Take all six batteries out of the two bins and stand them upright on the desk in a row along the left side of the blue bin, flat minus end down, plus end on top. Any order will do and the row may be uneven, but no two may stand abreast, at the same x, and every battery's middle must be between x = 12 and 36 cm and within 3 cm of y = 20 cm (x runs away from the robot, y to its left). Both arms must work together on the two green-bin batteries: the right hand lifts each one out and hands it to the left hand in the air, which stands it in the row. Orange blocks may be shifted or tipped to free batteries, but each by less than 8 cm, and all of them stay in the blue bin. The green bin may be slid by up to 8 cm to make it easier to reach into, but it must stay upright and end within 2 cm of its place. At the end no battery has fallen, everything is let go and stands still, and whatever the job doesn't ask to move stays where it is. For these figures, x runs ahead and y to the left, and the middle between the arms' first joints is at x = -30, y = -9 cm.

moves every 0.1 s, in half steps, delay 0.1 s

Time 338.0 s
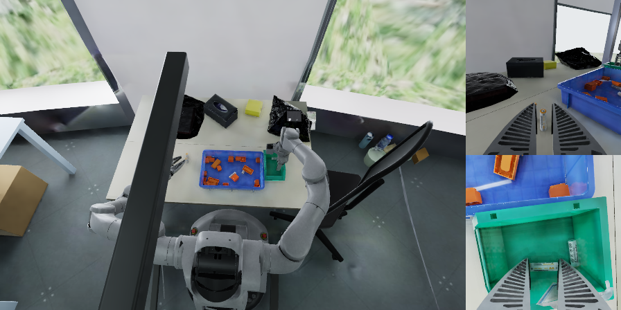C559 R571836431500600503516497599049e585725348 L427824435565524573575501433027e376737330

R502408502 L500504498
R502428502 L500506498
R502462500 L500506498
R502484502 L500506498
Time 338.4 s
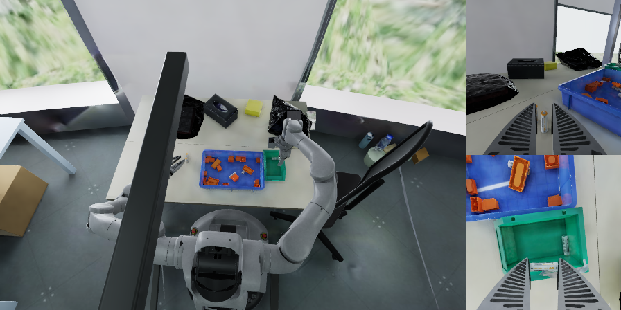C559 R571821431500600503516497599049e588717347 L427823435564524573575501434027e375736329

hold
hold
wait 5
R478476501501522514500 L530482494500496494500
R456452503504544530500 L557464486499490488500
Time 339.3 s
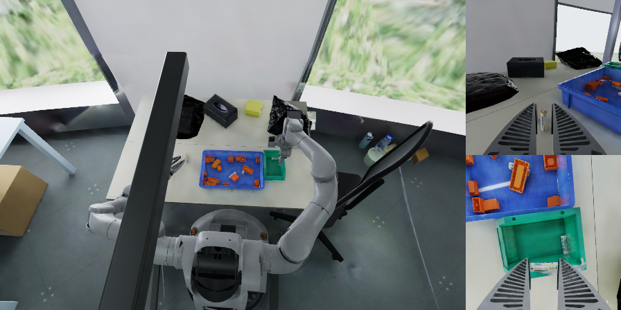C559 R570819430498600503519498598049e589716347 L428823435564524573575500434027e375736329

R426442507505562544500 L583452479499486484500
R408446504501572550500 L597452476497484482500
R404466498493570553500 L608456473495488482500
R405486494487564553500 L612460473495490484500
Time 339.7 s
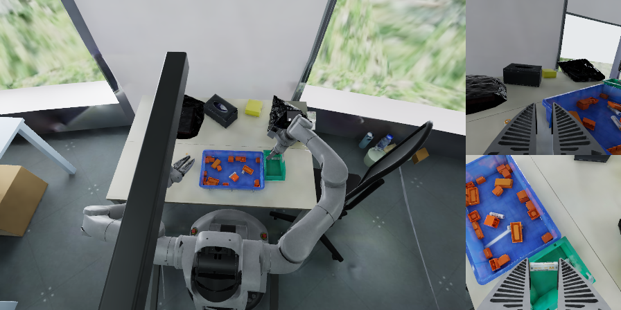C559 R552807432468594512559509580049e594716343 L445815431558519579581491442027e372733326

R401500492480564555500 L611466477493494488500
R395508487474562560500 L611472477489498491500
R401518486470556562500e504596470 L613474481488500493500e507506508
R407524488466550560500e500600464 L621474482486500495500e511510515
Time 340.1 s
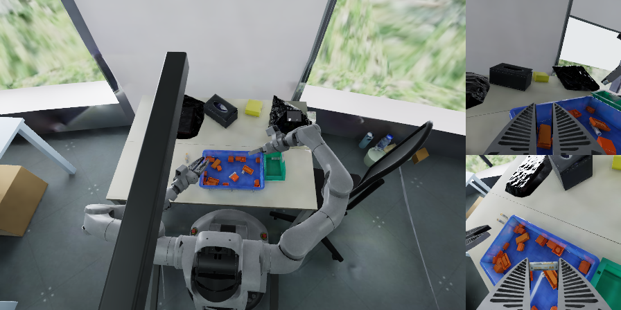C559 R528802433437575522575549545049e597728339 L466809427556519581583482447027e373733328

R407542484460544561500 L611494481484502499500
R403536494462540563500 L602494491484504499500
R410534502464532560500 L572488505490504499500
R416534505466526556500 L549488507
